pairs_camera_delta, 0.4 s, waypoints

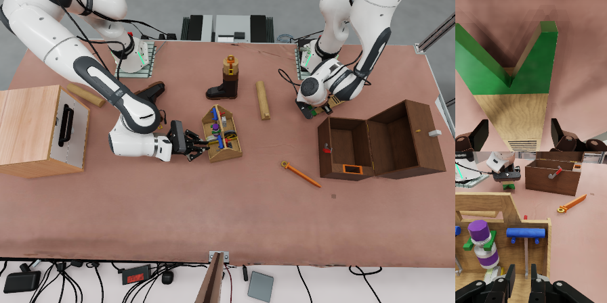R -93 -24 851, 82 0 57, 22 92 -32, 24. L 508 -249 1050, 56 0 83, -43 -86 28, 78. Camera 936, 0 -32 -95

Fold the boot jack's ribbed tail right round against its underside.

R: position x=+0 y=+1 z=+0 rotation rx=+0.0 ry=+0.0 rz=+0.1 grip=+1 | L: position x=+6 y=+1 z=+8 rotation rx=-0.1 ry=+0.1 rz=-0.9 grip=-1
